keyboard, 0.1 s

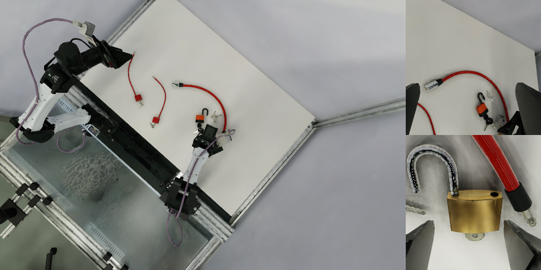R 18 1246 44, 23 97 10, 41 -1 -91, 65. L -305 882 392, 74 28 61, 63 -61 -48, 91. Camera 1277, 0 100 8, 100 0 0

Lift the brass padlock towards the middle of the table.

R> f3 s1
